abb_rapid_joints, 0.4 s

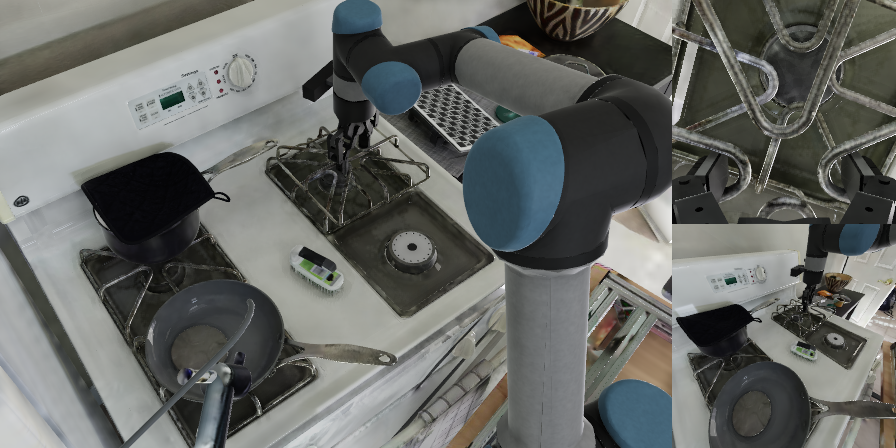R joints -195 -67 88 -110 -90 -34, 643 -29 94, -1 0 -100, 33 -94 -1, 65. Camera -31 521 921, 52 -39 -76, -60 -80 1
MoveAbsJ [-194.6,-66.8,87.6,-109.9,-90.0,-33.7], vmax, fine, tool0;
g_MoveTo 65.2;

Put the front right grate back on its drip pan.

MoveAbsJ [-198.8,-85.2,110.4,-115.1,-89.8,-38.5], vmax, fine, tool0;
g_MoveTo 25.5;
